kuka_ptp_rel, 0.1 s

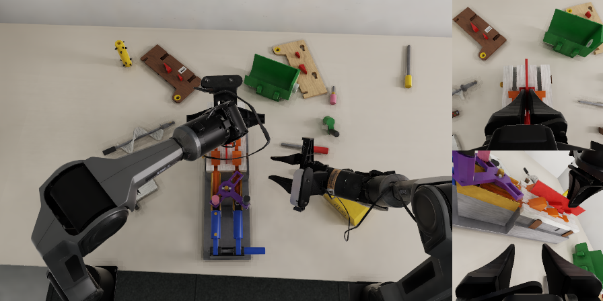R joints 10 104 -25 -64 -57 -23, 271 -82 75, 35 81 -47, 85 -6 52, 38. L joints -48 111 -81 31 48 -66, 372 37 125, 50 4 -86, 6 -100 -1, 4. Camera -3 12 840, 38 3 -93, 5 -100 -1

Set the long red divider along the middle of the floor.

R: GRIP(39.1)
L: PTP_REL {A1 0.03, A2 0.20, A3 0.28, A4 0.22, A5 -0.43, A6 -0.31}
L: GRIP(0.0)
